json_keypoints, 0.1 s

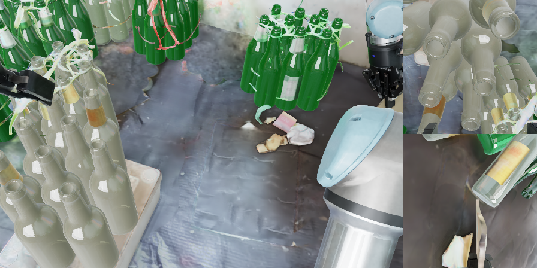R 728 -373 182, -27 -34 -90, -73 -54 42, 7. L 374 341 426, 50 -1 -87, -1 100 -2, 87. Camera -4 1 850, 63 9 -77, 16 -99 2
{"right": {"points": [759.7, -331.6, 290.3, 737.4, -365.6, 176.6, 718.0, -380.1, 187.8]}, "left": {"points": [314.2, 342.1, 529.5, 373.6, 394.6, 424.8, 375.0, 287.6, 426.5]}}

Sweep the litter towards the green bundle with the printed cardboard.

{"right": {"points": [767.5, -315.7, 298.9, 749.7, -347.9, 184.2, 735.2, -359.7, 191.5]}, "left": {"points": [314.2, 342.1, 529.6, 373.7, 394.7, 424.8, 375.0, 287.6, 426.5]}}
